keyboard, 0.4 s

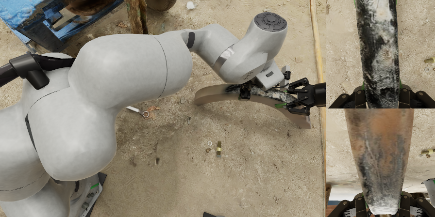R 450 647 256, -61 78 15, -24 -1 -97, 48. L 314 644 286, 23 97 -7, -25 -1 -97, 47. Camera 838, 0 95 32, 100 0 0

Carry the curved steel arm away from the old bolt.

R> d1 f21 x40 L> f21 x40
